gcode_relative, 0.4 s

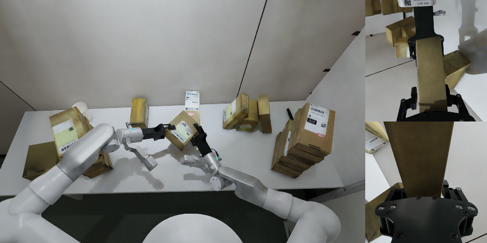R 546 -6 187, 89 46 7, 18 -49 85, 47. L 505 96 254, 37 -77 -51, -19 48 -86, 45. Camera 105 -3 1030, 50 5 -87, 2 -100 -4

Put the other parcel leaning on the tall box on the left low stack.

T1 G91 G1 X-0.2 Y0.2 Z0.4 A0.0 B0.0 C0.0 S70.8
T2 G91 G1 X-0.2 Y0.8 Z-0.2 A0.0 B0.0 C0.0 S0.0
